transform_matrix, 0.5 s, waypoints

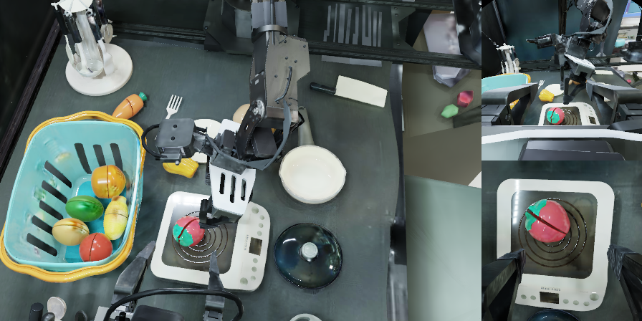R 19 21 113, 41 13 -90, 4 -99 -12, 70. L 27 144 214, -4 -100 -9, -100 5 -5, 69. Camera -62 328 773, 5 -50 -86, -99 -11 1
right matrix: 0.912 0.040 0.409 0.019 -0.014 -0.992 0.127 0.021 0.410 -0.122 -0.904 0.113; gripper: 0.070
left matrix: -0.057 -0.997 -0.042 0.027 -0.084 0.047 -0.995 0.144 0.995 -0.053 -0.087 0.214; gripper: 0.069

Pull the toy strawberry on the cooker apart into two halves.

right matrix: 0.753 -0.431 0.497 0.025 -0.445 -0.890 -0.098 0.046 0.484 -0.148 -0.863 0.118
left matrix: -0.113 -0.993 -0.040 0.020 0.033 0.037 -0.999 0.158 0.993 -0.114 0.029 0.232
